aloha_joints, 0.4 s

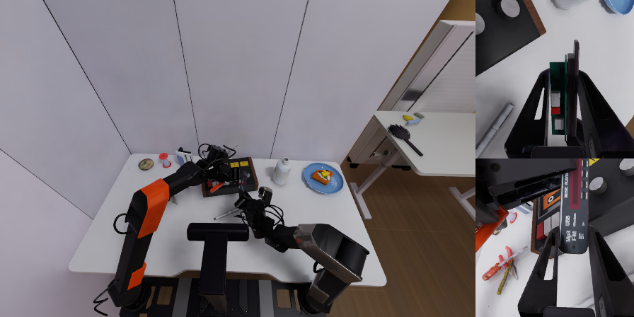R joints 53 97 -38 -45 -34 51, 324 -61 155, 92 31 -25, 7 -74 -67, 23. L joints -41 121 -110 26 -16 -37, 386 -54 169, 35 -70 -62, -31 -71 63, 22. Camera -83 -33 815, 66 0 -75, 2 -100 2
[-0.717, 2.115, -1.922, 0.455, -0.281, -0.649, 0.24, 0.921, 1.694, -0.664, -0.783, -0.591, 0.896, 0.24]

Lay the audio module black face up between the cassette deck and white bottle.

[-0.717, 2.115, -1.922, 0.455, -0.281, -0.649, 0.12, 0.921, 1.695, -0.662, -0.786, -0.591, 0.896, 0.14]
